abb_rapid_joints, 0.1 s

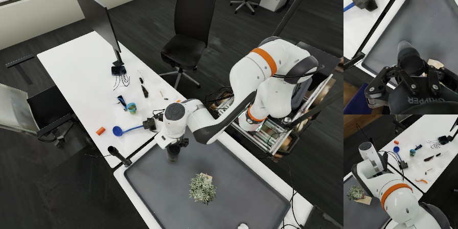R joints -39 12 22 -107 -3 121 -57, 585 -189 233, 1 1 -100, -66 75 0, 60. Camera 771 -6 1002, -35 -38 -86, -74 67 0
MoveAbsJ [-38.5,12.0,21.6,-107.2,-3.2,120.6,-57.2], vmax, fine, tool0;
g_MoveTo 60.1;

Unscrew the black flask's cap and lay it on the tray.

MoveAbsJ [-40.9,13.9,24.4,-107.6,-5.5,121.6,-86.6], vmax, fine, tool0;
g_MoveTo 19.9;
